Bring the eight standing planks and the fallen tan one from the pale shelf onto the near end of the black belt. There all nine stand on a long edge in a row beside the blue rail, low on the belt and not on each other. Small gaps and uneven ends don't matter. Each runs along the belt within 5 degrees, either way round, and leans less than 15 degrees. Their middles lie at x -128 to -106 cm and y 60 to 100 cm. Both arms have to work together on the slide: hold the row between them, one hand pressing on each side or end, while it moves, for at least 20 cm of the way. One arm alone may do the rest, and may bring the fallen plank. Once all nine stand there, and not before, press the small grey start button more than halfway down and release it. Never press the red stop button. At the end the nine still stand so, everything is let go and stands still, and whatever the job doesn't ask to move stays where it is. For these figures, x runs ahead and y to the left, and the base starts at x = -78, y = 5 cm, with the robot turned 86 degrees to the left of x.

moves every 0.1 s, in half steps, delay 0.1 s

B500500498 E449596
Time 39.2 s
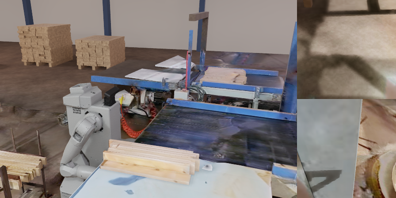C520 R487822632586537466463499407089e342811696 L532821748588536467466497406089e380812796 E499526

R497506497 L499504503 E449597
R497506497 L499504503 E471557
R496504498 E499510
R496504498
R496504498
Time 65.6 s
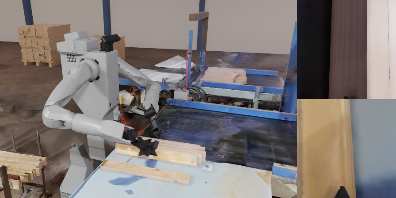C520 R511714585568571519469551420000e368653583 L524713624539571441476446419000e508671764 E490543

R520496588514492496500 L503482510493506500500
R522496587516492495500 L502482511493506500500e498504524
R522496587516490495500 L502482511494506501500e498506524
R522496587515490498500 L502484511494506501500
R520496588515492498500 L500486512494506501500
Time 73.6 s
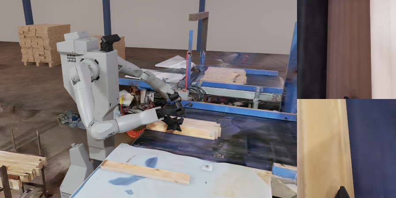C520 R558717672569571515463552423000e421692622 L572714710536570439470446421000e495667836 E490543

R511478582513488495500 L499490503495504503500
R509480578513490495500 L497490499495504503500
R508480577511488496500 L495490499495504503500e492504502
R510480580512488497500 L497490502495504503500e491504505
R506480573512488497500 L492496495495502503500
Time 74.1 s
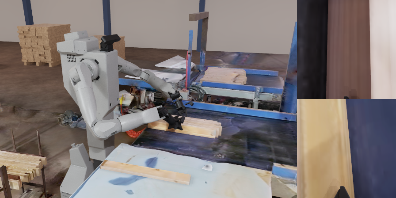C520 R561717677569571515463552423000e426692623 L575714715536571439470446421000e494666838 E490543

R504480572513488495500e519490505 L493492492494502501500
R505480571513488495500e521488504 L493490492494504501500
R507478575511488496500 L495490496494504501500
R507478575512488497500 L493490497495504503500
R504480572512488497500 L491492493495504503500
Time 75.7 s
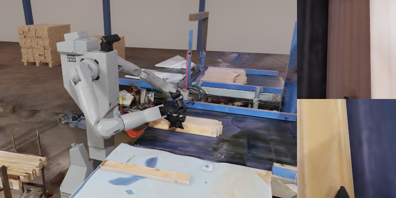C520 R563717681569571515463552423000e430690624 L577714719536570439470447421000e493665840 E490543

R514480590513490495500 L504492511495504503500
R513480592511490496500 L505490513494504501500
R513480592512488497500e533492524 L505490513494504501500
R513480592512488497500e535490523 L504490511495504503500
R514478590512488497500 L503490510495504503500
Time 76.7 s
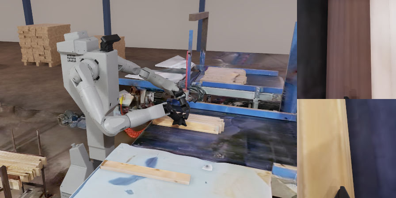C520 R570717693569570515463553424000e439689632 L584714731535570438470446421000e492661845 E490543

R511480593511490496500e534488526 L505492513495504503500e496498505
R512478591510488497500 L504492511494504501500
R513476588511488496500 L503490510494504501500
R511478589512488497500 L503490510495504503500
R512480591511488496500 L505490509495504503500
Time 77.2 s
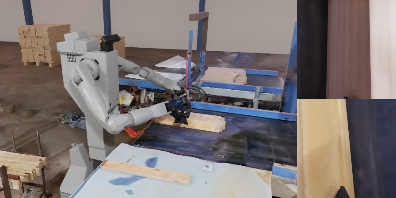C520 R574717699570570515462553424000e444688636 L587714738535570438469446421000e491660847 E490543

R512480591510488497500 L506490510495504503500
R510478592510490497500 L506490510495504503500
R510478594511490496500 L504490511497504502500
R510480592511488496500e531486528 L506490510496504500500
R510480592511488496500e532482527 L506490510494504501500
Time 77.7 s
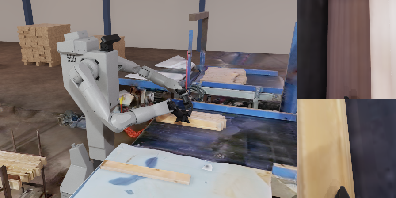C520 R578717706570570514462553425000e448687641 L591714744535571438469446421000e490658848 E490543

R511478589510488497500 L506490510495504503500
R514474590511490496500 L505490509497504502500
R512476591511490496500 L506490510497504502500
R509478593510488497500 L506490510494504501500
R508478591510488497500 L505490509494504501500e506480506
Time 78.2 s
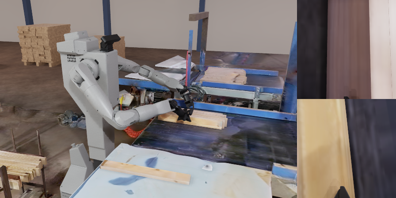C520 R582717712570570514462554425000e453685646 L594714751534571438469446422000e490657850 E490543

R508478591510488497500 L505490509495504503500e508478505
R509478593510488497500 L508488509497504502500
R509478593510488497500e528482535 L510486508494504501500
R509478593510490497500e528482535 L508490509494504501500
R509478590510490497500 L507490508495504503500
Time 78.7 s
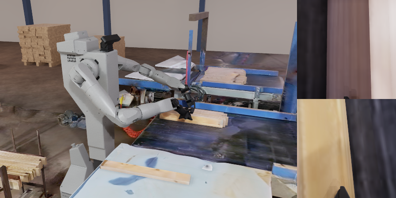C520 R585717719570570514462553425000e457683651 L598714757534570438468446422000e491654851 E490543

R511474589511490496500 L505490509
R509476590511488496500 L507490508497504502500
R508478591510488497500 L507490508494504501500
R508478591510488497500 L507490508494504501500e508480502
R508478591509488495500 L507490508495502503500e508478502
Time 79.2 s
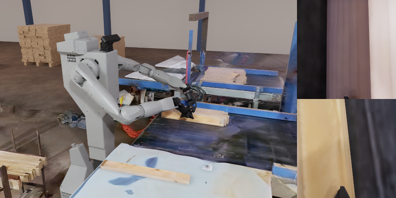C520 R589717725570570514461554425000e461681657 L602714764533570437468446422000e491653851 E490543

R509478593509488495500 L509486511
R509476593510490497500e526476536 L510486508
R501476583510490497500e522476522 L503488498494504501500
R499478577510488497500 L501488495494504501500
R504474572511488496500 L500488493494504501500
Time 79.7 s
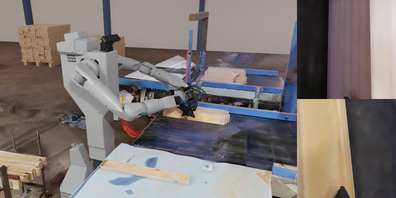C520 R592717731570570513461553425000e465677662 L605714770533571438468446422000e492650852 E490543

R503474575511488496500 L501488495494504501500
R498476571510490497500 L498488489494504501500e509482499
R498476571510490497500 L497488488494504501500e509480499
R497478574510490497500e517480520 L501486490
R499478577510490497500e519478521 L502486492494504501500
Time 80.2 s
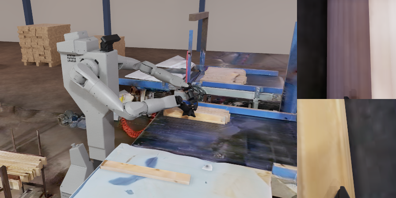C520 R594717734570570514461554426000e467676664 L606714773533571438468446422000e493648852 E490543

R500476574507488496500 L500488493495504503500
R499474568509488495500 L498488485497504502500
R494474564509488495500 L495488480496504500500
R492478561510488497500 L495488475494504501500
R492478561510488497500 L495488475494504501500
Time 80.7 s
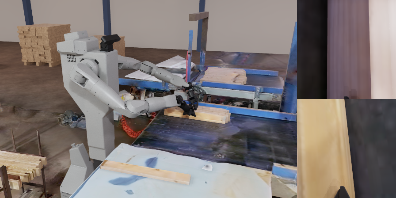C520 R595717736570570514461554425000e469674665 L607714775532571438468446422000e493647852 E490543

R492478561510488497500 L495488475494504501500
R494476560510490497500 L494488478494502501500
R491476559510490497500 L495488475494502501500
R491476559510488497500 L495488475494504501500
R482474536510488497540 L503486498494504501540
R473472514510488497540 L513484518494504501540
R468462493510490494540 L513474518493502500540
R469456479509492495540 L512462504493502500527
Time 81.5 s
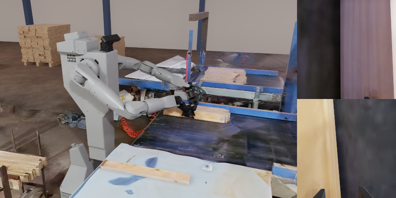C520 R590718734569570517463555425040e466675660 L608716780531572438468447422040e493647852 E490543

R481460488507494496540 L510462494492502498514
R482442466504496495537 L510434494493500497508
R474416453504498495521 L512408497495500496505e500458516
R470426438504498495509 L512388493493500497500e501452518
R473464419 L515388494494500494500
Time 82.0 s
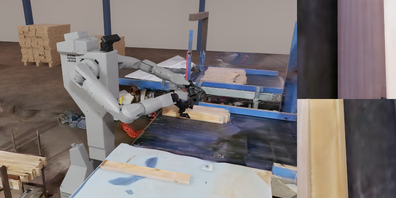C520 R584702728571566524469560426089e461676646 L607705778529570435467443425053e493644854 E490543

R476498421 L512422505
R467514424496500505500 L495446499
R464508428496500505500e467490436 L481454491
R465502433e468486438 L477446481
R465500430495500503500 L479446476
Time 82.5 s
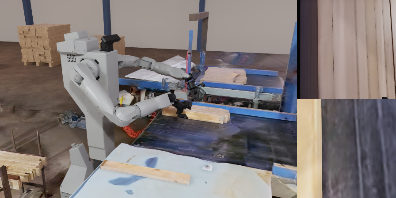C520 R577703713570568522468558425089e455675633 L605692774530569434467443425054e492638857 E490543

R466496423495500503500 L478452474
R465498421496500505500 L473460470e494472513
R464498419494500506500 L476470468e498476508
R462500420493498504500 L484472472
R461500423493498504500 L487474475
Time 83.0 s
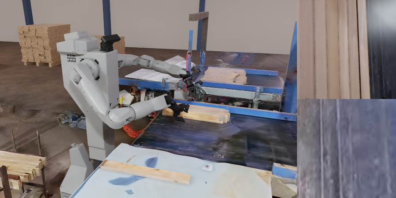C520 R568702695567571521467554422089e446672619 L597684763529569434466443425054e491635859 E490543

R474500444 L490484487
R473500446496500505500 L490488487
R464500440494498506500 L489488486
R459500434494498506500 L483488475
R473500442495500503500 L488488484
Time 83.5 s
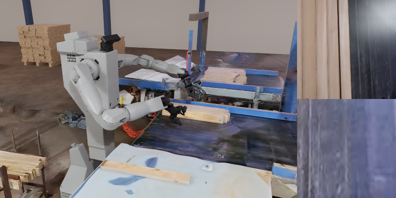C520 R561702685565573520468550420089e439669610 L593683758530569434466443425054e491635859 E490543

R472502437493502504500 L491490485
R465502437494498506500 L488490479
R456500433492498507500 L483488471
R471500447493500504500 L489490481
R472498440493500504500 L491490480
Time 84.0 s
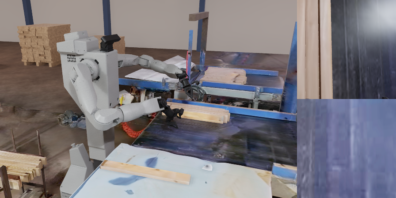C520 R552703669562577516467544417089e429665600 L588682750530569434466443425054e491635859 E490543

R465498437494498506500 L487490478
R459496431494498506500 L481490467
R473498442493500504500 L488490477
R474498441493500504500 L490492478500496500500
R466498439494498506500 L488490477
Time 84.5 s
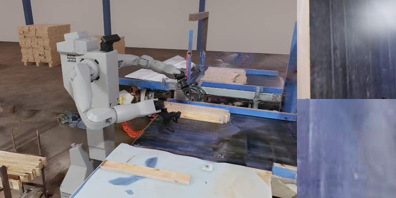C520 R545704656558580513466539414089e420661593 L584681744530569434467443425054e492635858 E490543

R459496434492498507500 L481490467
R471498443493500504500 L488492477
R473496442493500504500 L488492477
R465496437493500504500 L487492475
R459494431491498505500 L482490466e508518486
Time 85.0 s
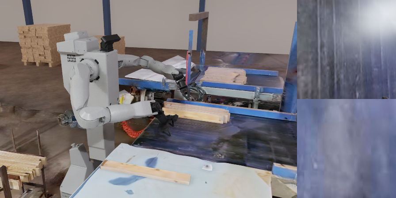C520 R537704645554583512467533412089e412656588 L579680737531569435468443424054e493637856 E490543

R471494443493500504500 L487490475e505518488
R473494442493500504500 L485500474
R467494440493498504500 L478514474505498501500
R459496431491498505500 L474506464
R471496443493500504500 L484494472
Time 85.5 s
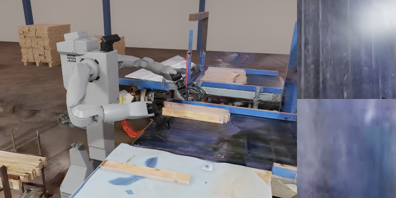C520 R529704632551586509469528409089e403651583 L574679728531569435467444424054e495640853 E490543

R473494442493500504500 L486494473e505520485
R469494439491498505500 L487494470e507526480
R463494429490498506500 L478500462
R471494443493500504500 L476510470
R471494443493502504500 L481504472501498502500
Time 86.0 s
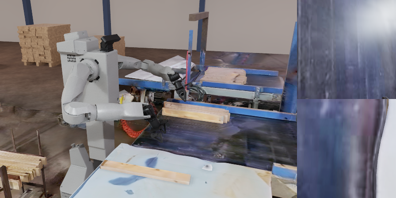C520 R522704620547588505469521407089e396646580 L570678720531569434467443425054e497645849 E490543

R466496439493500504500 L485498467
R461496430491498505500 L478496459e509534469
R469496444493500504500 L482494466e505534474
R470496441493502504500 L479502464
R468496438493500504500 L476514463504496502500
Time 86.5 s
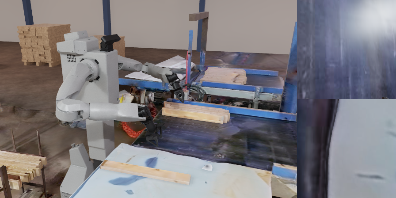C520 R514703606544590500469515406089e387641578 L564677711531568434467443425054e499651843 E490543

R463498429491498505500 L475504457
R459498422491500508500 L469494444
R458498418491500508500e463464492 L469496444e514532452
R463496429493500504500e466466494 L474494448e512532453
R468488426492500502500 L471496443501498502500
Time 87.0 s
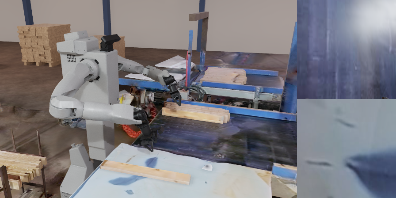C520 R506705593539592497471509405089e380636577 L558678700532569435469443424054e502656836 E490543

R469482421492502502500 L467502440
R469492432493502504500 L471500447
R472494437495502503500 L471494443
R473494439495500503500 L475492443502496496500
R475496443 L481490448
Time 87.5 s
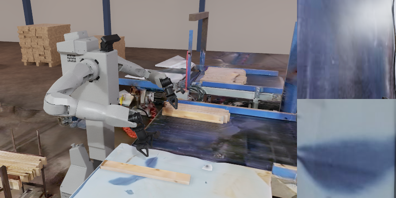C520 R500704579537592493472504404089e374632576 L550679686531570436470443423054e505662825 E490543

R473494435 L484492461
R473494427497500502500 L496494481
R480496447 L507496500
R484504454 L510496506e509480504
R488512460 L511496507e509476507
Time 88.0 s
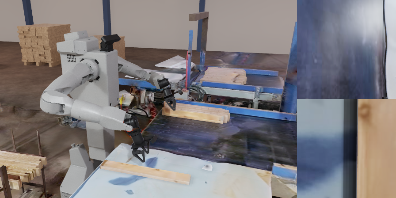C520 R495704565536593491472501404089e370630576 L545678678531569435469443424054e507664818 E490543

R488514460 L513494506
R488516468 L515490510
R492516479 L512494509
R493520483 L509498507
R493518483 L504498502e508480505
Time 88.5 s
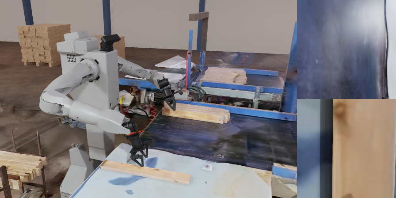C520 R493708558537593491472501404089e369630576 L546678679532570436469444423054e508662818 E490543

R495512487 L504496502e508480505
R497512490 L505494501
R496512489 L504494500
R496514489e503490498
R495510491e503488498
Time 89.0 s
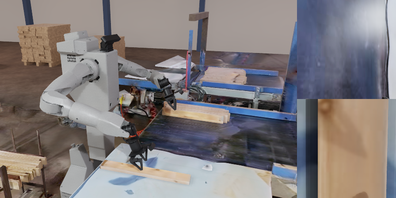C520 R492711556536593491472501404089e369630576 L547677679533570436470444423054e509660819 E490543

R503496494
R517474490497502495500
R514476492 L500496500
R501494497 L500496500
hold
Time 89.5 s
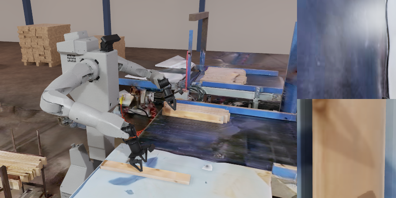C520 R492712555537593490472501404089e370629576 L547678679533570436470444423054e509660818 E490543

R498498497
R499496498
hold
hold
hold
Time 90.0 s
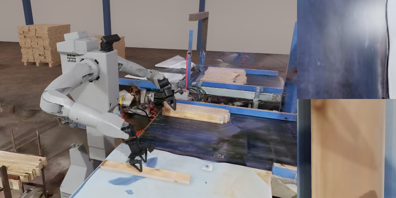C520 R492712555536593490471501404089e370629576 L547678679533570436470444423054e509660818 E490543

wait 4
R501502497
R501508495
R501512495
R502514499
R501516502
R502516503
R501516502
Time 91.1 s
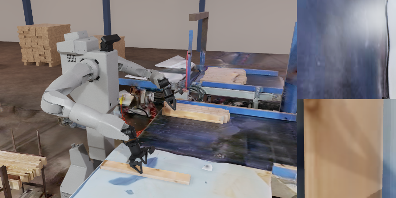C520 R492714554536593489471501404089e371630576 L547678679533570436470444423054e509660819 E490543

R499516503
R499514503
R499514503
R501516502
R499512503
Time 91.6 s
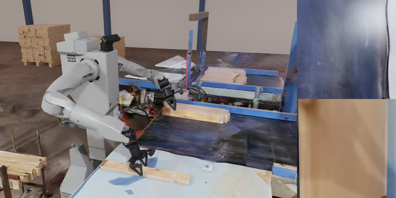C520 R492718554537592489471500404089e372631576 L547678679533570436470444423054e509660819 E490543

R499510503
R499510503
R501512502
R499514503e508492498
R499516503e508490498
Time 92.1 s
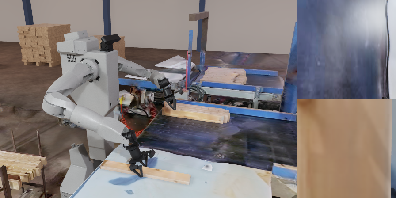C520 R492720554537592490471501404089e372631576 L547678679533570436470444423054e509660818 E490543

R500500500
R500500500500500500500
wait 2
R497498499
R497492499
R497492499
R499494498
R500496500
R500496500
R498496501
R498496501
hold
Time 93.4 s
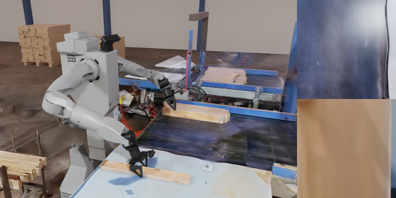C520 R492720554537592490471502404089e372630576 L547678679533570436470444423054e509660818 E490543

hold
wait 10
R500498500500500500460
R500498500500500500460
R501496497500500500473
R500496496500500500484
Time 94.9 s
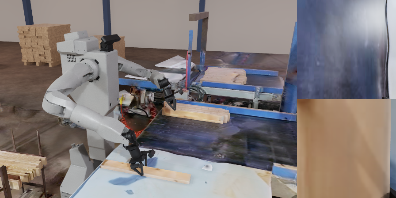C520 R492720555537592491471502404066e372630576 L547678679533570436470444423054e509660818 E490543

R500496496500500500484
R501496497498500501484
R501496497
hold
R499494498
R499490498
R503462505
R507436512
R511428519
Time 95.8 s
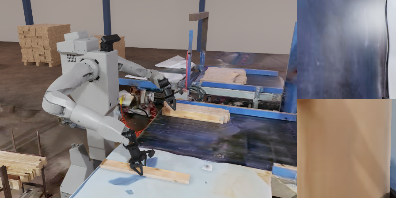C520 R490718556533594491471501404067e372630576 L547678679533570436470444423054e509660818 E490544

R522428517500500493490
R528444528504502491490
R531458540508502493490 Le507484503
R541464553511500491490 Le507484503
R550462561514500489490 L502492499
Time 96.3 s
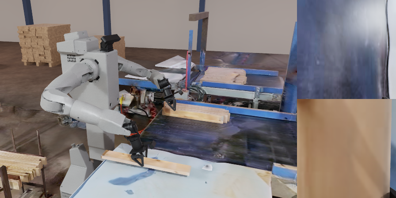C520 R493708562535594494469505405067e372628576 L546679679532571437470444423054e509659818 E490544

R558462566518500487490 L503490501
R561464571519500489490
R549470555514500489490 L497500499
R549472555514500489490
R550472561519502489490
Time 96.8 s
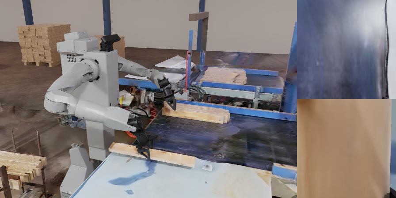C520 R503704576540591506470520407066e377629575 L546678679533570436470444423054e510658819 E490544

R552472564519502489490
R556472567518500487490
R556472571519500489490
R557472573522502489490 L499498498
R541478550514500492490
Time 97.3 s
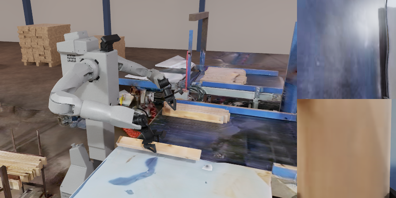C520 R512702589545587518469534411066e382631576 L547678679533570436470444423054e510658819 E490544

R540480548513500490490 Le505486501
R545478557517502490490 L499496498e505486501
R552476569522502489490 L502494499
R542478552515500491490 L503494501
R543480556515500491490
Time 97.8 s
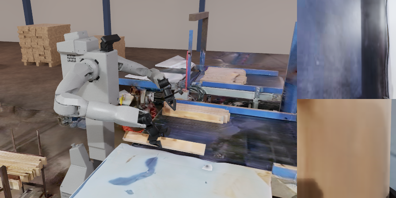C520 R521700601549582528470547417066e388633576 L546678678533570436470444423054e510657819 E490544

R546478561520502490490 L497500499
R552478572522502489490
R540480551515502491490
R540480555515500491490
R544478562518500492490 L499496498
